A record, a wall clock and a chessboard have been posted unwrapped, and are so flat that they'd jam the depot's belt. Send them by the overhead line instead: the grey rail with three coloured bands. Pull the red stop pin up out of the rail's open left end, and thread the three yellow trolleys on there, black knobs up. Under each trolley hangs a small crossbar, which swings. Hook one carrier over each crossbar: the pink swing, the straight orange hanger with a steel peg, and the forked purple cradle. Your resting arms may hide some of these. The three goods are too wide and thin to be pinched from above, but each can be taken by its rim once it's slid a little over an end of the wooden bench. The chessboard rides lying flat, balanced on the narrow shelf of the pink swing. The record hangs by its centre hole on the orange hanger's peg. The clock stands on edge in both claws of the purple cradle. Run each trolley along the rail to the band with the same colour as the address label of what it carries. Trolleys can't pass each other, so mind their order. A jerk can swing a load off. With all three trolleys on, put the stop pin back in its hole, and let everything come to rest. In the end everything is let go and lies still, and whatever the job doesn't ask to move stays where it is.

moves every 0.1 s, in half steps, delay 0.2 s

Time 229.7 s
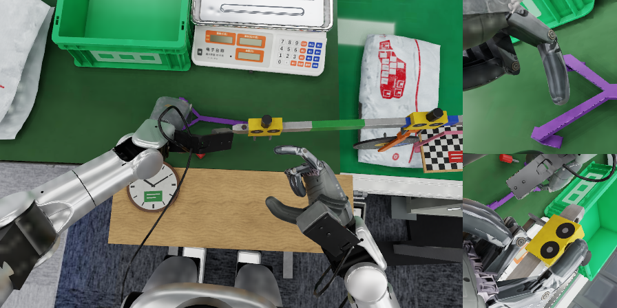C578 R518641271402510518518499598066e576672183 L474716311501600500485500401033e416650250

L475512504502498501500
L483514503
L489518502
L490520500e511510488
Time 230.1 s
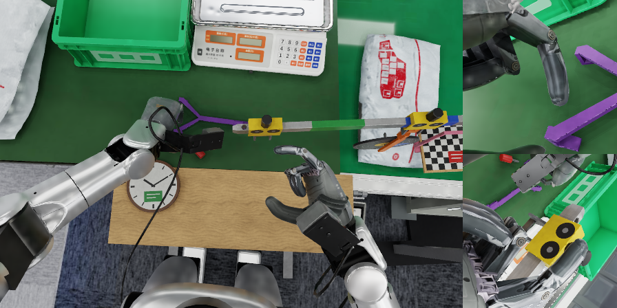C578 R518641271402510518518499598066e576672183 L468719311500600500486500401029e414650249

L498512499e512510487
L503514492
L502514497
L500512500
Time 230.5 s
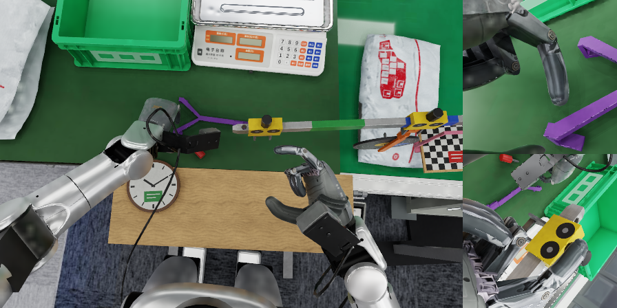C578 R518641271402510518518499598066e576672183 L467722312499600501487501401029e415652248

L503512500
L503512500
L503508500
hold
